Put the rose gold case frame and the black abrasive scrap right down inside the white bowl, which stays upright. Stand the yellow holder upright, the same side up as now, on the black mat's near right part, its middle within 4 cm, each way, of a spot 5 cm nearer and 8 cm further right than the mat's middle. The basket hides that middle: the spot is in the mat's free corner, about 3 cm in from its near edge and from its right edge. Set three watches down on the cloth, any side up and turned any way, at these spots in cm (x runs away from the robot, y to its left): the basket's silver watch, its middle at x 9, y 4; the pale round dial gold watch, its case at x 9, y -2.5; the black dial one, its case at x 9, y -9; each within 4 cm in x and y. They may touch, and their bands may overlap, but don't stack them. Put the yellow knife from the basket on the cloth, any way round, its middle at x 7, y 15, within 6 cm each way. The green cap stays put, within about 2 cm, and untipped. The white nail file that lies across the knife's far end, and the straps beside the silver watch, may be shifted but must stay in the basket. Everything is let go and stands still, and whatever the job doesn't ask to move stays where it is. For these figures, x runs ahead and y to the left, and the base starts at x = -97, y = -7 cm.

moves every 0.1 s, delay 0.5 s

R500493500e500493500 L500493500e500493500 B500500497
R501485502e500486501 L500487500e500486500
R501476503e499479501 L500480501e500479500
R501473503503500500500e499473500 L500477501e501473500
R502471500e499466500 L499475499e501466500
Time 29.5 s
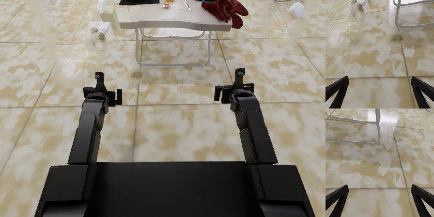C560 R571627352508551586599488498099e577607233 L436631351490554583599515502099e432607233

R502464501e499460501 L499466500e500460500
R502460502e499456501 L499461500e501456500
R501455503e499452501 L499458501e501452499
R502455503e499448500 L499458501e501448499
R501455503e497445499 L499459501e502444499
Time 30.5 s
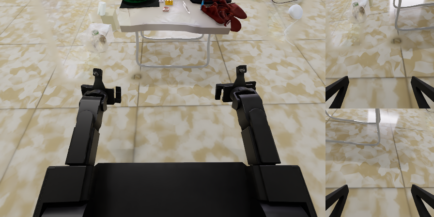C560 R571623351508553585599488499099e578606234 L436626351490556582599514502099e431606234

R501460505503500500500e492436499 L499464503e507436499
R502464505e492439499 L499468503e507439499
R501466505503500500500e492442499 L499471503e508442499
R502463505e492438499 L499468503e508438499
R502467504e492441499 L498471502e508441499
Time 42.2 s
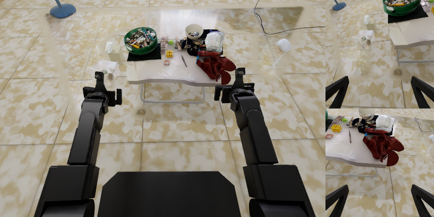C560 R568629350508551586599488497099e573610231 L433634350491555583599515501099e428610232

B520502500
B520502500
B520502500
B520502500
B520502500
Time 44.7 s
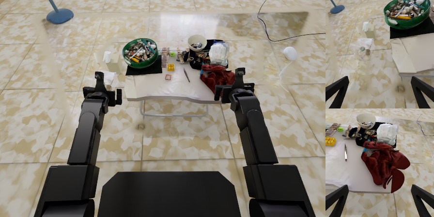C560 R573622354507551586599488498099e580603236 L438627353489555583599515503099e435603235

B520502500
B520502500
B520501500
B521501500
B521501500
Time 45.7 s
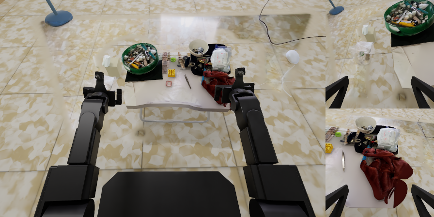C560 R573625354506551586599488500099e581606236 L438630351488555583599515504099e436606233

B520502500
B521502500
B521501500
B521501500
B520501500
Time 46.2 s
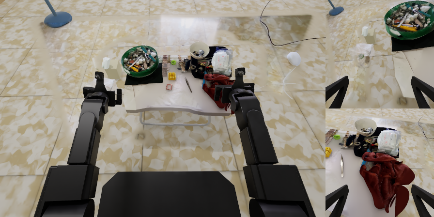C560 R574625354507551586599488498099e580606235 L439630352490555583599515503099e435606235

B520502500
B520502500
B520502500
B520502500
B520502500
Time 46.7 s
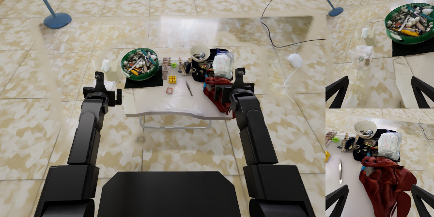C560 R573625357507551586599488499099e580605239 L439629356489555583599515503099e435605238

B520502500
B521502500
B521502500
B521501500
B521501500
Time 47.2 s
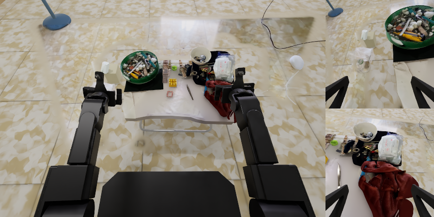C560 R573627352507551586599488498099e580608233 L438632350489555583599515503099e435608233

B520501500
B520502500
B520502499
B520502500
B520502500
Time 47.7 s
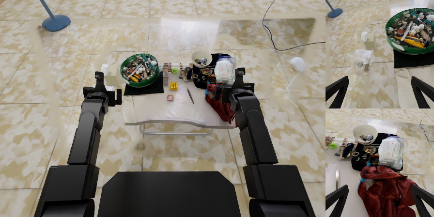C560 R571626355507551586599488499099e578607236 L436630352489555583599515503099e433606235

B520502500
B520502500
B520502500
B521501500
B521501500
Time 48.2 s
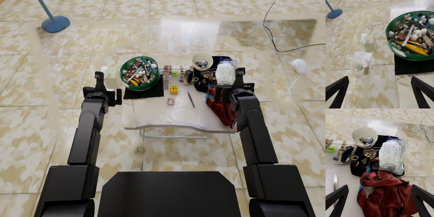C560 R570628353507551586599488499099e577608234 L435632350489555583599515503099e432608233

B521501500
B521502500
B520502500
B520502500
B520502500
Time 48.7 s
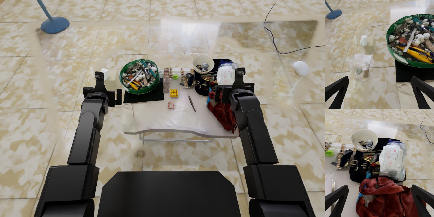C559 R572624356506551586599488500099e580605237 L437629352488555583599515504099e435605235

B520502500
B520502500
B520502500
B520501500
B521501500
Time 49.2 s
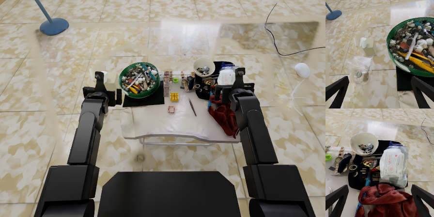C559 R571625358507551586599488499099e579606240 L436630355489555583599515503099e433606238

B521501500
B521502500
B521502500
B520502500
B520502500
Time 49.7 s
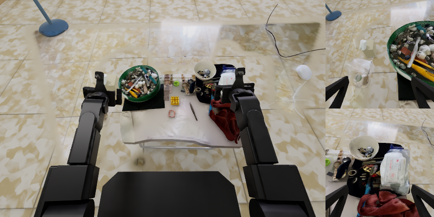C560 R571627351508551586599488498099e577608233 L436632350490555583599515502099e432608233

B520502500
B520502500
B520502500
B520501500
B520501500
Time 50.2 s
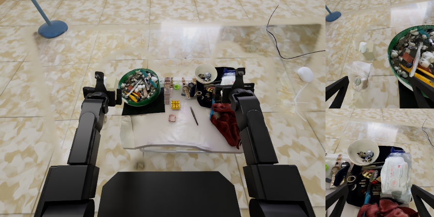C560 R574627353507551586599488499099e582608235 L439632350489555583599515503099e436608233

B521501500
B521502500
B521502500
B520502500
B520502500
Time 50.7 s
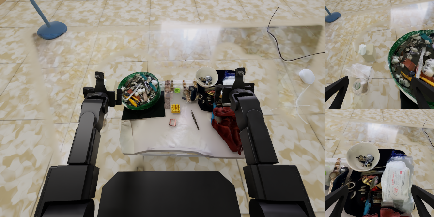C560 R571626354508551586599488498099e578607236 L437631353490555583599515502099e433607236

B520502500
B520502500
B520502500
B520501500
B521501500
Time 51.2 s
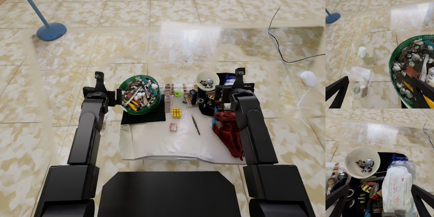C560 R573626355507551586599488499099e581606237 L438630353489555583599515503099e436606235

B516501500
B511501500
B506501500
hold
hold
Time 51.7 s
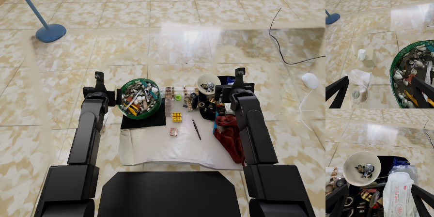C560 R570625354507551586599488499099e578605235 L435629352489555583599515503099e432605234

hold
R492502497497500500469
R484505493494500501469
R467508488491500502482
R454510485488500503500
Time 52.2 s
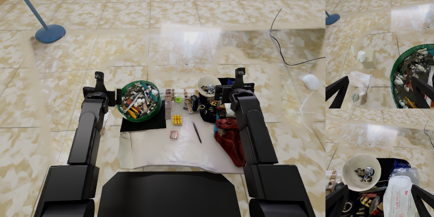C560 R570625352508551586599488498099e575606234 L435630351490555583599515502099e431606234

R441510481486499505500
R438512477484500505500
R438514476483500505500
R438514476483500505500e471500505
R443516477484500504500e478499508
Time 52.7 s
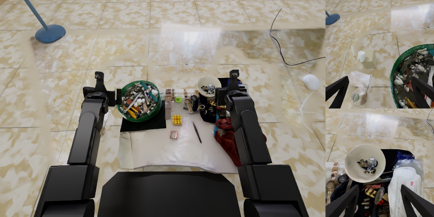C560 R562631348509564577599489497066e569607234 L435630351490555583599515502099e431606234

R447517480484498503500
R453516482485499503500
R457511488488500503500
R471511495493500502500e498496517
R480515498495499501500e509497518
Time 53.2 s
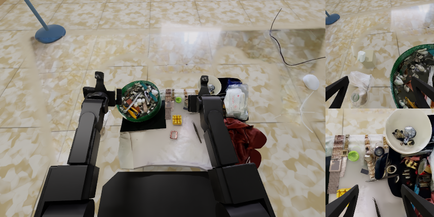C560 R533639336504585553600496497067e553608236 L435630351490555583599515502099e431606234

R495515500497497498500
R503513501
R503506502
R503501502e510499507
R503498503e510499507
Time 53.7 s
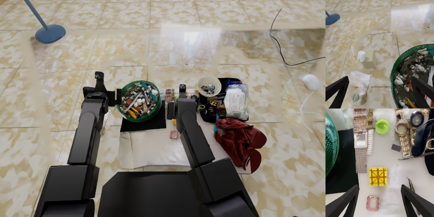C560 R514647328499594535600501498067e545607239 L435630351490555583599515502099e431606234

R505497505
R502497504
R501497504
R502498503
R501499501
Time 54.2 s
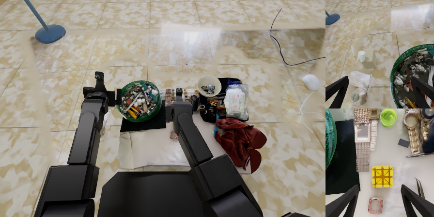C560 R514651327500594533600500498067e547607242 L435630351490555583599515502099e431606234

hold
hold
hold
R501505501
R501510502500498500500
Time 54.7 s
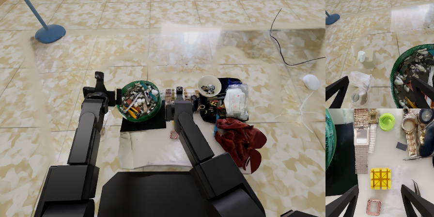C560 R515650328501594534600500498067e549607243 L435630351490555583599515502099e431606234

R502514501
R503513501e512498509
R501512500e512497510
R503510502501499497500
R500510500
R498510499
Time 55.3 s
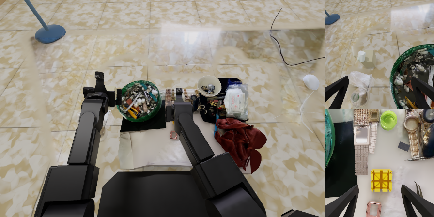C560 R515654329500594534600500500067e550607243 L435630351490555583599515502099e431606234

R497508499e506498507
R497506500e507497509
R501502503
R501502501
hold
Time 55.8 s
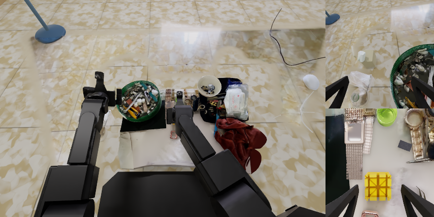C560 R516660329501594534600499499067e553606246 L435630351490555583599515502099e431606234

hold
hold
hold
R499500500500500501495
R499500500500500501495
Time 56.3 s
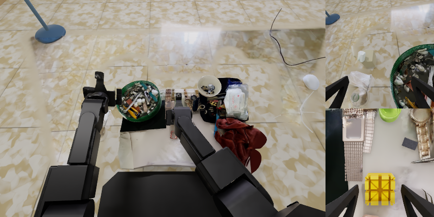C560 R515662329501594534600500499067e554606248 L435630351490555583599515502099e431606234

R501500500500500500492
R500499500500500500492
R500499500500500500492
R500499501500500500492
R500499501500500500492
R500499501500500500492
R500499501500500500492
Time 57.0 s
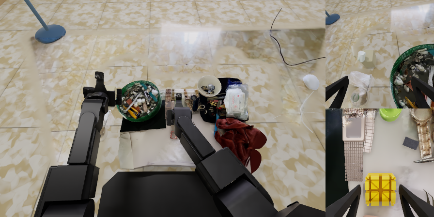C560 R515662329500594534600500499055e554606248 L435630351490555583599515502099e431606234

R499499501500500500492
R499499500500500500492
R500499500500500500495
R500499500500500500495
R500499500500500500506
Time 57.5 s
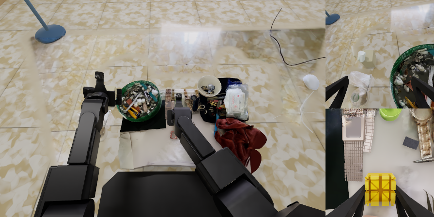C560 R515662329500594534600500499043e554606248 L435630351490555583599515502099e431606234

hold
hold
hold
R499490500500496500500
R498481500500492500500
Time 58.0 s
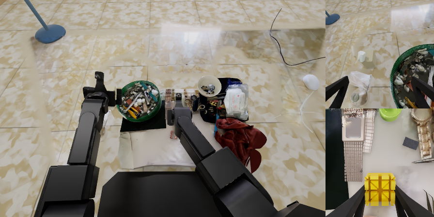C560 R515662329500594534600500499042e555606248 L435630351490555583599515502099e431606234

R492478499502485500500
R484478500504480500500
R475485497503478500500
R470490497502477501500e512493516
R472493497501479501500e510493518
R479495498502480499500
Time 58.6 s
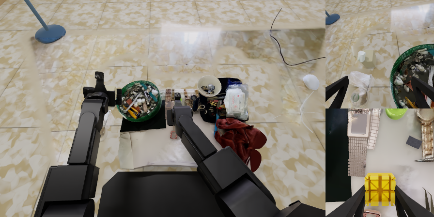C560 R514659328497595531599500511042e557605249 L435630351490555583599515502099e431606234

R482501498501485500500
R483506497500487500500
R491514499499493499500
R495516502
R499515500
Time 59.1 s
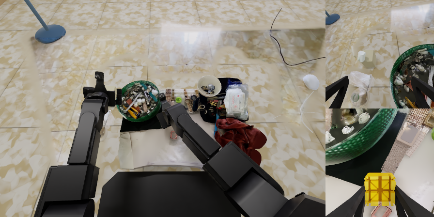C560 R500655325484594530588500548042e562604254 L435630351490555583599515502099e431606234

R495511499
R494504499
R495501499
R496500498
R496500497
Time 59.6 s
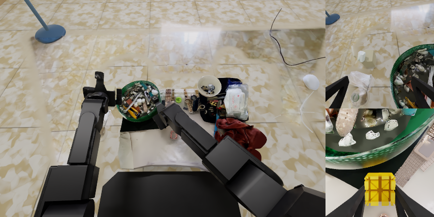C560 R497660326482594528582499557042e561602258 L435630351490555583599515502099e431606234

R496500497
R496500497
R496500498
R497500498
hold
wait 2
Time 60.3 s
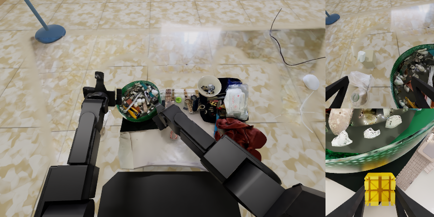C560 R496661326482594528582499557042e561602259 L435630351490555583599515502099e431606234

R500500500499500500514
R500500499499500500514
R500499501500500500509
R500498501
R500498501
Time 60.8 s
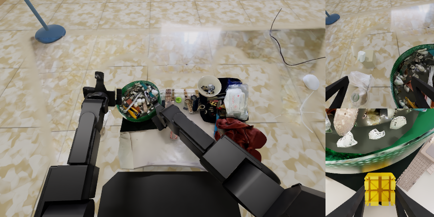C560 R496661326481594528582499558042e560602259 L435630351490555583599515502099e431606234

R500498501
R500498501
R500498501
R500488501
R500478501
R504472498502508501500
R510474493502515502500
R514485482501519502500
R518498473499523501500
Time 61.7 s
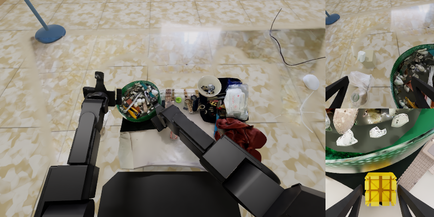C560 R496662325482595525582500558055e560602258 L435630351490555583599515502099e431606234

R517500470498525501500
R514496473498526502500e491508468
R513494477499523502500e493505475
R514496481500519500500
R510503481500516501500
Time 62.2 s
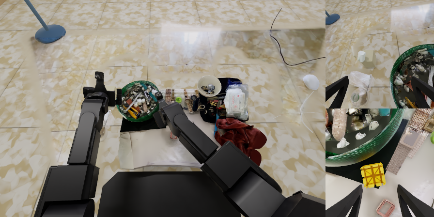C560 R502653322491595531594498533055e560604252 L435630351490555583599515502099e431606234

R507509482499513502500
R507512487499508501500e501501492
R505513493499503500500e505499499
R502509495
R507508495
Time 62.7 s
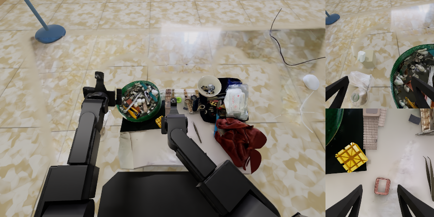C560 R509652313502595531600499495055e556608240 L435630351490555583599515502099e431606234

R506505496
R506505496
R506505496
R506505496
R504504496
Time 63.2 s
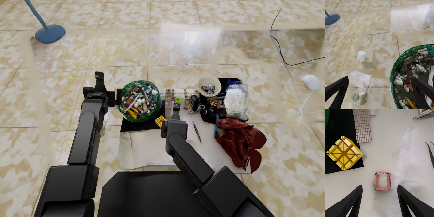C560 R509655311502595531599502487055e554608237 L435630351490555583599515502099e431606234

R502502498
hold
hold
R500505498500502499500
R500510498500503499500
R498513497
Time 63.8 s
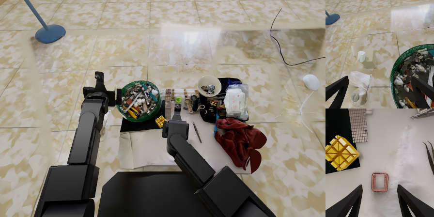C560 R511656311503595531599501487055e555608237 L435630351490555583599515502099e431606234

R496512496
R495508497e500499505
R496507497e503498507
R498504501
R502501505
R502499506
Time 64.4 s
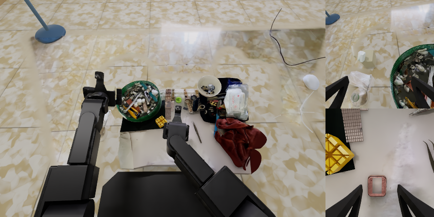C560 R512660311506595532599499486055e555608237 L435630351490555583599515502099e431606234

R501499505
R501499505
R500499505e505498510
R500497505e505498510
R501497505
